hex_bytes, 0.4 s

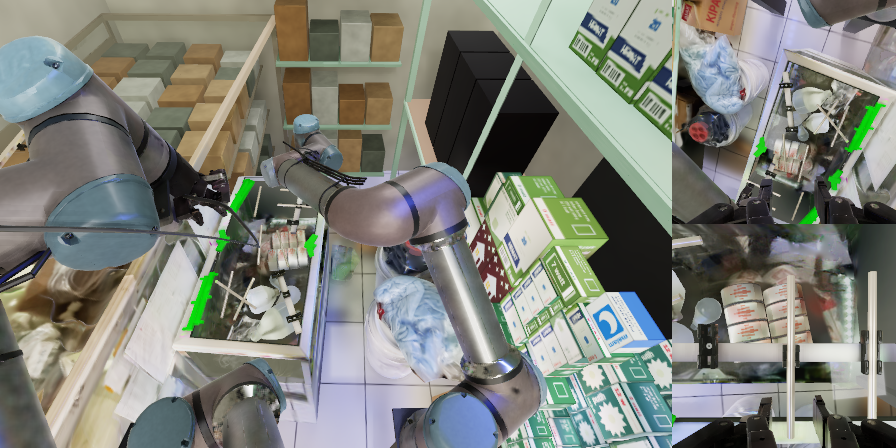R -83 838 857, -1 100 0, 8 0 100, 36. L -209 411 385, 13 92 38, -94 24 -26, 36. Camera 894, 1 75 66, 100 -1 0

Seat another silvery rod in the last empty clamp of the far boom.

91175D80C7F780053F976800800800800800800966
